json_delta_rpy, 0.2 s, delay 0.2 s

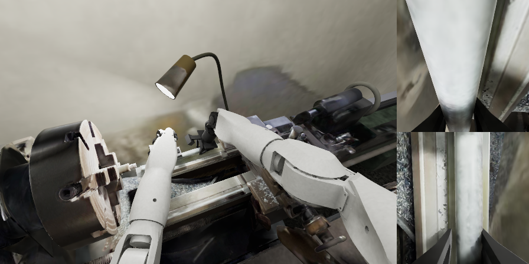R 739 54 37, -3 36 -93, 93 35 11, 28. L 662 261 27, 4 36 -93, -92 -36 -18, 28. Base. Camera 158 62 778, 69 0 -73, 0 -100 0

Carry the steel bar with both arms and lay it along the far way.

{"right": {"position": {"x": -2.4, "y": 0.1, "z": -4.1}, "rotation": {"roll": 0.0, "pitch": 0.2, "yaw": 0.0}, "grip": 0.00}, "left": {"position": {"x": -1.5, "y": -0.4, "z": -5.4}, "grip": 0.00}}
